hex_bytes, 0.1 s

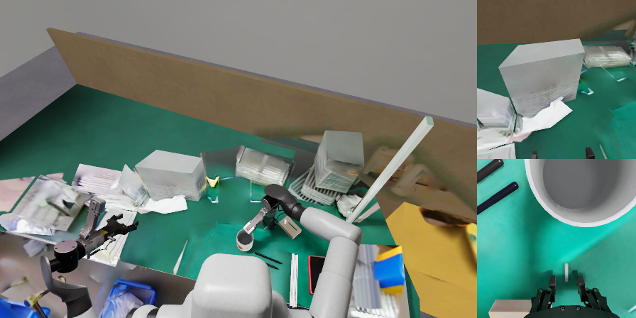R 152 1183 526, 0 100 -1, -63 0 78, 31. L -424 933 431, 34 58 74, 92 -3 -40, 71. Camera 1217, 1 78 62, 100 -1 0

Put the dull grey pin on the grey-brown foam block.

7FE7FB807800800800967800800800800800800000
